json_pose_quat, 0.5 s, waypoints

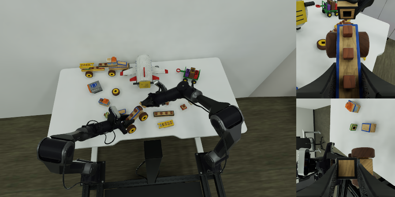R 286 8 201, -1 85 -53, 11 -52 -85, 30. L 232 92 141, 38 -83 -40, -85 -49 20, 31. Camera -145 19 1007, 50 -3 -87, -7 -100 -1
{"right": {"position": [0.286, 0.008, 0.201], "rotation": [0.486, -0.872, -0.052, -0.023], "gripper": 0.030}, "left": {"position": [0.232, 0.092, 0.141], "rotation": [0.343, 0.751, -0.372, 0.425], "gripper": 0.031}}

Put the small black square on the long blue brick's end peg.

{"right": {"position": [0.281, 0.013, 0.189], "rotation": [0.506, -0.861, -0.042, -0.011], "gripper": 0.000}, "left": {"position": [0.233, 0.092, 0.142], "rotation": [0.343, 0.750, -0.372, 0.425], "gripper": 0.000}}
